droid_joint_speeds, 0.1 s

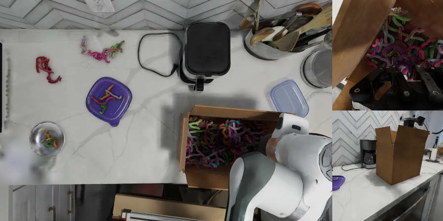R joints -3 -6 -13 -109 0 102 -54, 506 -151 233, -1 0 -100, -60 80 0, 25. Camera 542 154 967, 3 -2 -100, 15 -99 3

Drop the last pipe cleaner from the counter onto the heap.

[-0.01, -0.04, 0.02, -0.05, -0.03, 0.06, 0.00, 1.00]
